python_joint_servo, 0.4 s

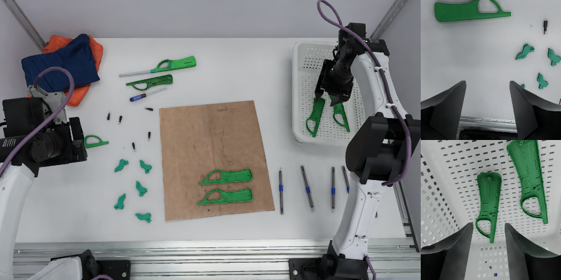R joints -6 137 126 -66 3 12, 485 -356 80, 22 -8 -97, -32 -95 0, 44. L joints 8 73 61 -49 0 1, 277 347 151, 48 5 -88, 12 -99 1, 54. Camera 10 10 870, 39 -2 -92, -1 -100 1
right.servo_j([-0.106, 2.384, 2.206, -1.160, 0.052, 0.213])
right.gripper.move(0.044)
left.servo_j([0.138, 1.271, 1.069, -0.857, 0.008, 0.019])
left.gripper.move(0.054)

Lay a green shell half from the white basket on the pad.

right.servo_j([-0.110, 2.429, 2.076, -0.987, 0.053, 0.218])
right.gripper.move(0.043)
